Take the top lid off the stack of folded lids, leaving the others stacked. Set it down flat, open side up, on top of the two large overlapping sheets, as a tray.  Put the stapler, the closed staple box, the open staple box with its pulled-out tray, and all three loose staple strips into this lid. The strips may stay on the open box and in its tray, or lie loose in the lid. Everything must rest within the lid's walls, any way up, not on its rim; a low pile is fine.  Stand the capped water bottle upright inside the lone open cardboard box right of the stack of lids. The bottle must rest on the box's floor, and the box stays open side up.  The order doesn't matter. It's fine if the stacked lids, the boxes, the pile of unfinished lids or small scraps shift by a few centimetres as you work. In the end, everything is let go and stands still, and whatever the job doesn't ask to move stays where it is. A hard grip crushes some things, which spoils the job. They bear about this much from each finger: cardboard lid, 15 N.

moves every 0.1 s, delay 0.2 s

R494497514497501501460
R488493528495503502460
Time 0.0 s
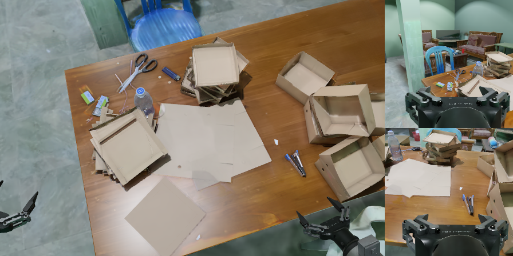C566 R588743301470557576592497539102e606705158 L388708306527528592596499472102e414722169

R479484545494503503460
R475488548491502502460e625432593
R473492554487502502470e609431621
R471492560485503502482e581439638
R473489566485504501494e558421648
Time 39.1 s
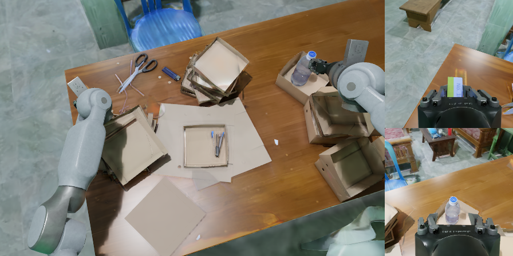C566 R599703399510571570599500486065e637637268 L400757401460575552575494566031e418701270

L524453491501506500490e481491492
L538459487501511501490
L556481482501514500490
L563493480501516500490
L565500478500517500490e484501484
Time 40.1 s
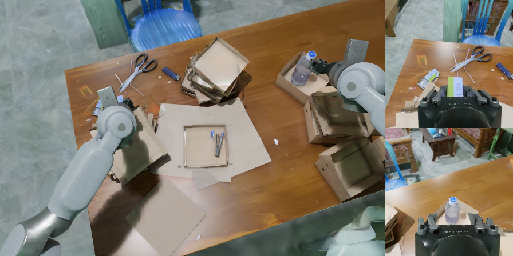C566 R599703399510571570599500486065e637637268 L445738382485575564595494530031e406701260

L564503476501514500490e495490504
L562504476501513501490
L561512475500510500490
L561518475500507499490
L558525473500504500490e517506511
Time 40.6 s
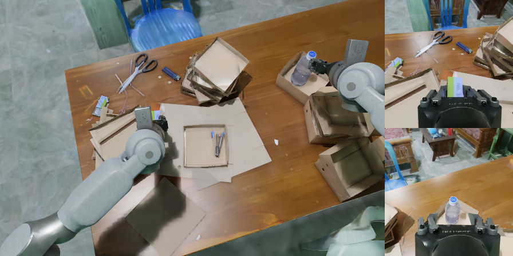C566 R599703399510571570599500486065e637637268 L475741369500575566600494508031e407701261

L557527473e521506513
L551525477
L547524478
L534523483
L524521488
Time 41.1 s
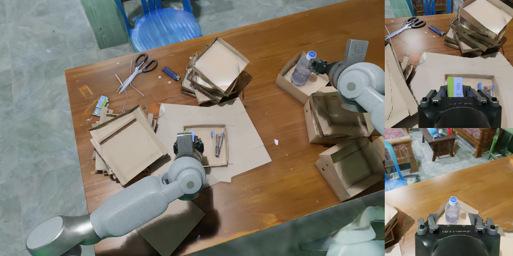C566 R599703399510571570599500486065e637637268 L502754356502574567600494504031e418707265

L513519493
L509519494
L505519498
L503520499
L501519499
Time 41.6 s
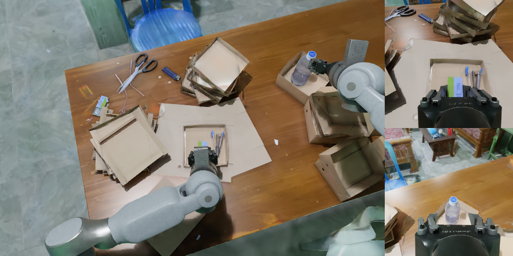C566 R599703399510571570599500486065e637637268 L509763352502574567600494504031e424712264

L501518499
L501511500
L501504499
L502500500
hold
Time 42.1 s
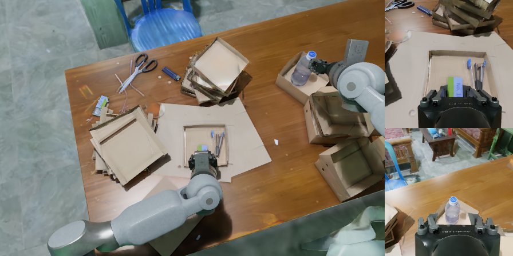C566 R599703399510571570599500486065e637637268 L509769352502575566600494504031e424714263

hold
L502499499500500499514
L501498498500500500514
L500493494500500500512
L500489490500500500505
L498482486
L495477482
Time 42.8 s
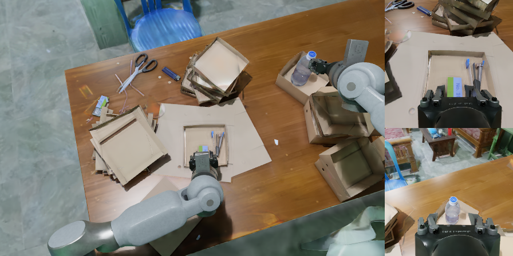C566 R599703399510571570599500486065e637637268 L510767350502575567600494504044e423713263

L484473491
L474472502
L457469515
L451467521
L446466524
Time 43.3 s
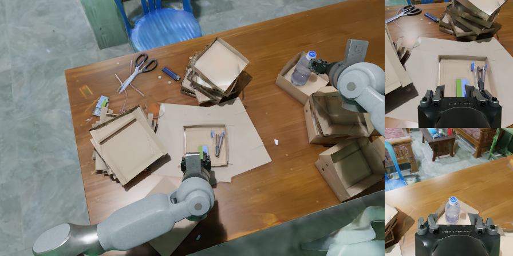C566 R599703399510571570599500486065e637637268 L499755348502575566600494504044e414708260

L445466524
L443469525500500500500e465462492
L442472526499501501500e467459492
L437479529498501503516
L438486528497502502516
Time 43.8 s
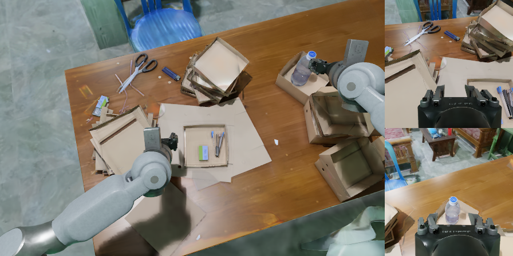C566 R599703399510571570599500486065e637637268 L472740360503576565600494502044e398693257

L436491529496502502511
L433495530495503503500e481443502
L434501531494504504500e485417510
L426503532494503506500
L427506532493503506500
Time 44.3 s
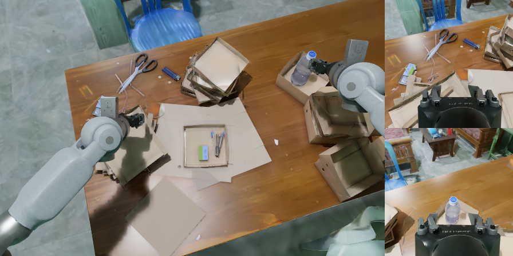C566 R599703399510571570599500486065e637637268 L442737377507582557600498492059e391669259

L430510532493504506500e525439530
L440522535495502506500
L449536536497500505500
L474546528
L485545523
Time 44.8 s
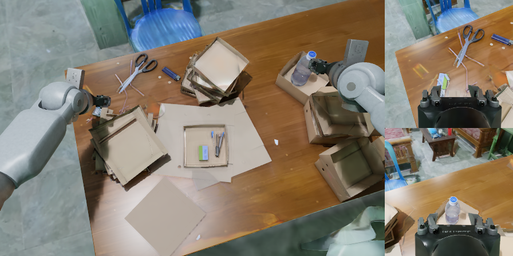C566 R599703399510571570599500486065e637637268 L419747392505587549599503484059e399649270

L493533517e526519521
L494525512e522514517
L492510507
L494503502
L498499501
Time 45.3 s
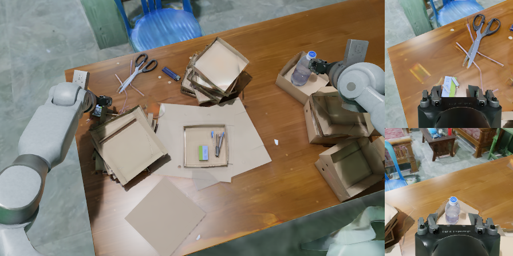C566 R599703399510571570599500486065e637637268 L417763400503587549599504485059e411658280

hold
hold
L499502502
L500505504
L500506503
L499506503
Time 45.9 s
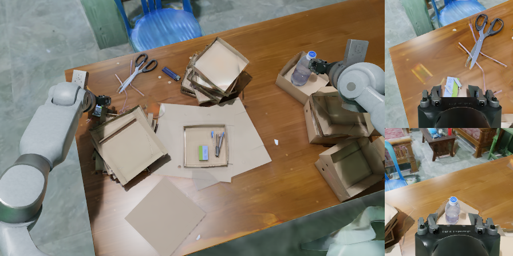C566 R599703399510571570599500486065e637637268 L416764401504587549599504486059e413660281

L498506504500501500500e511502507
L499506503e512501507
L496505503
L497504505
L499505504
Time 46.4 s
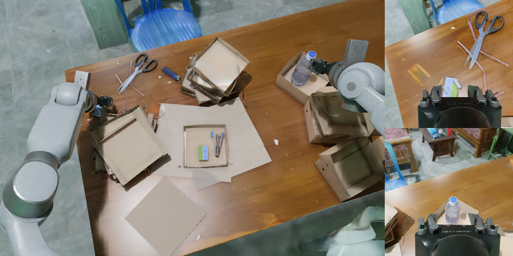C566 R599703399510571570599500486065e637637268 L416766402504587549599504485059e417662283

L499506503
L499506504
L499506503
L499506503
L498506503
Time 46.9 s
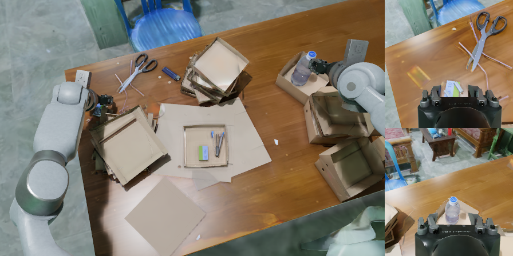C566 R599703399510571570599500486065e637637268 L417769405504587549599504484059e421666285

L498506503
L498505502e512506505
L498505502e511506504
L496505501
L498505500
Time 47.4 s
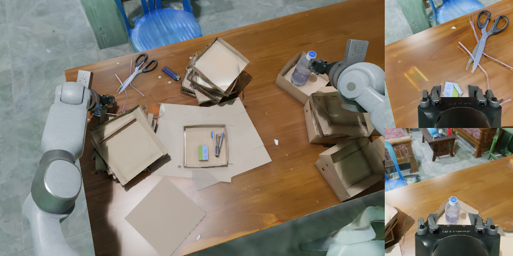C566 R599703399510571570599500486065e637637268 L417772406504587549599504485059e426670287

L498506499
L500506500
L500507499
L500500500
L500500500500500500500
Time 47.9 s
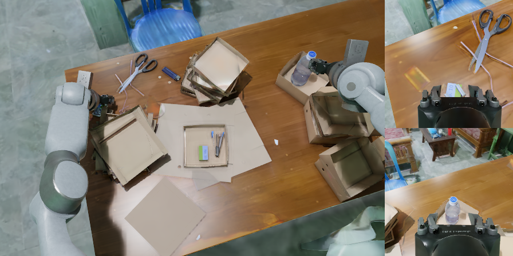C566 R599703399510571570599500486065e637637268 L416773407504587550599504485059e428672287

hold
hold
L500501499500500500466
L500501499500500500466
L498501499500500500475
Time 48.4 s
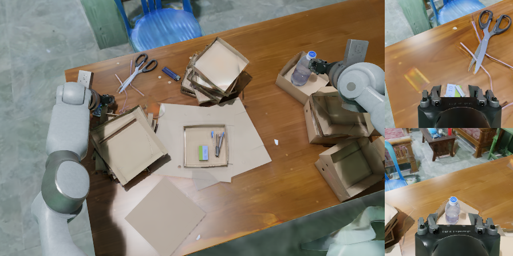C566 R599703399510571570599500486065e637637268 L417772407504586550599504485051e428672287

L498501498499500500492
L498502498
hold
hold
hold
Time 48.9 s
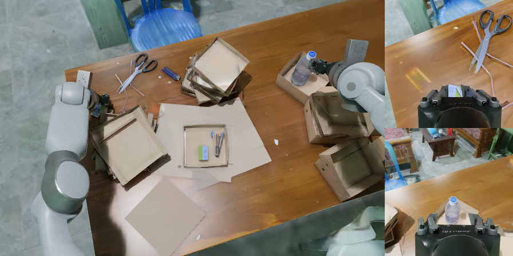C566 R599703399510571570599500486065e637637268 L416772407504587550599504485027e428672287

hold
hold
hold
L501500500500500500530
L501499500500500500530
L502498499500500500522
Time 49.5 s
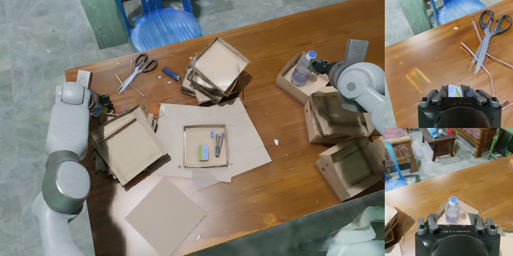C566 R599703399510571570599500486065e637637268 L416772407504587550599504485034e428672287

L501497498499500500507
L500497496497500501500
L498497494496499502500
L498498495497500502500
L498499495
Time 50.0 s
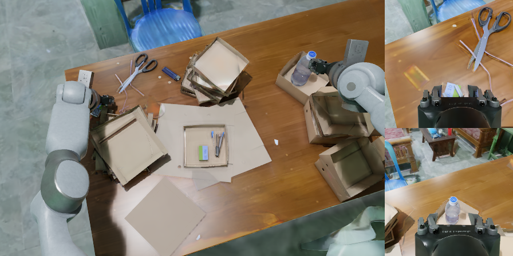C566 R599703399510571570599500486065e637637268 L417773405503589546599505485056e428671287

L498500497
L499501498
hold
Le504501502
Le504501502
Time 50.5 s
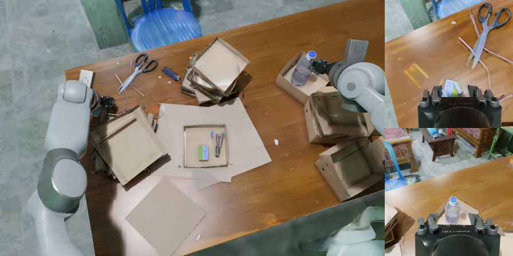C566 R599703399510571570599500486065e637637268 L417772404502589545599506484056e427669287

L498500500
hold
hold
hold
hold
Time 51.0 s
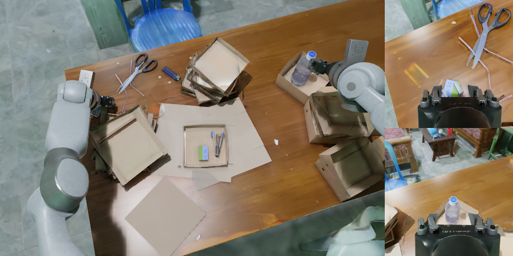C566 R599703399510571570599500486065e637637268 L417773404502589545599505484057e428669288

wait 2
L497500500
L495499500
L495499500
L497500500
L499500500499499501467
L499500500499499500467
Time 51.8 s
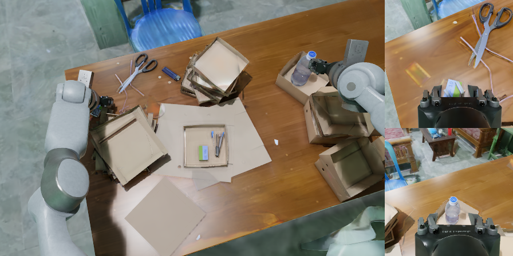C566 R599703399510571570599500486065e637637268 L416773404502589545599506484057e428669288

L499500500500500500476
L497500500500500500492
L497500499500500501493
L497500499500499501493
hold
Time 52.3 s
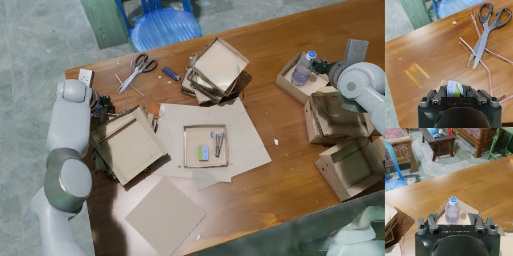C566 R599703399510571570599500486065e637637268 L416772404502589545599506484032e429670288

hold
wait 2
L498497499
L498494500
L498492500
L499489502
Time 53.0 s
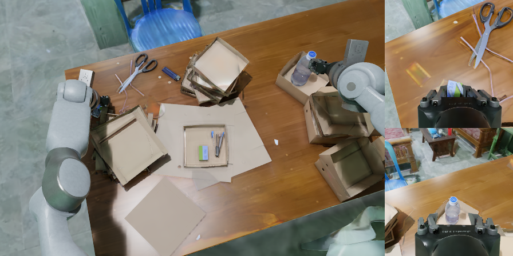C566 R599703399510571570599500486065e637637268 L415772404501590544599506485032e428669288

L499490503
L500492504
L500494504
L500493504
L500493505
